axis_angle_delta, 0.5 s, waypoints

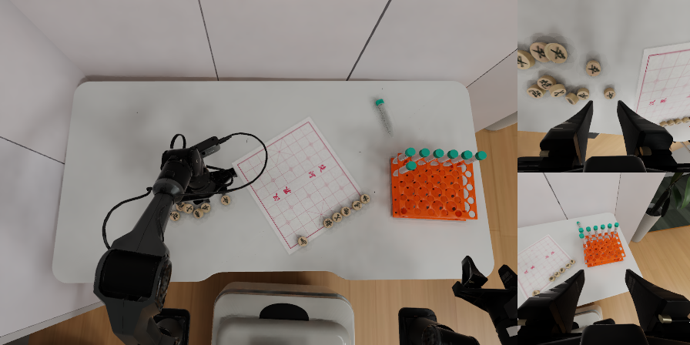R 164 -351 273, 72 -17 -67, -24 -97 -2, 67. L 344 207 65, -14 -19 -97, 41 -90 12, 39. Camera 210 92 938, 22 0 -98, -1 -100 0

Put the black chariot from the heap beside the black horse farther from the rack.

right position: 0.0 0.0 0.0; rotation: 0.63 -0.77 -0.08 0.1; gripper: 6.8
left position: 0.1 7.3 0.4; rotation: 0.06 -0.22 -0.97 44.9; gripper: 4.0
